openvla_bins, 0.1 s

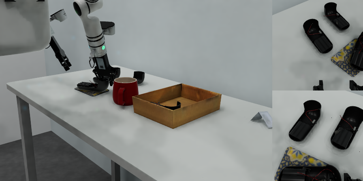R -112 -34 1198, 14 74 66, 94 10 -32, 26. L -292 -106 1305, 46 83 30, 9 29 -95, 62. Camera 362, 0 -96 -29

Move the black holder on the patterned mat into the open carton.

128 128 128 128 128 128 92 128 128 128 128 128 128 255
